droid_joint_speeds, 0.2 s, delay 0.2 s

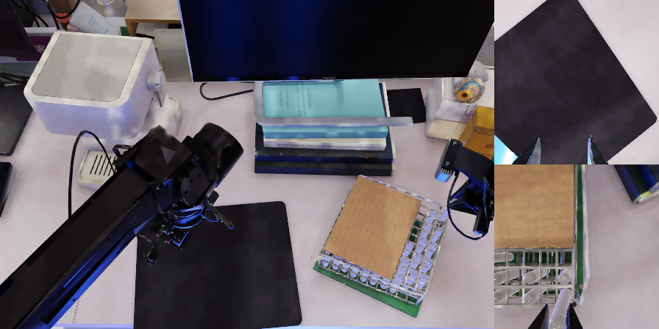R joints -15 112 98 -70 -28 -77, 404 -322 129, 18 42 -89, 90 -43 -2, 10. L joints -35 106 108 -81 -18 -93, 339 129 192, 26 15 -95, 84 -51 15, 29. Camera 3 -1 866, 54 4 -84, 2 -100 -4

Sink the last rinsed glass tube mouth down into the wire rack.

[0.01, 0.01, -0.20, 0.21, 0.00, 0.01, 0.95, 0.00, 0.00, 0.00, 0.00, 0.00, 0.00, 0.67]
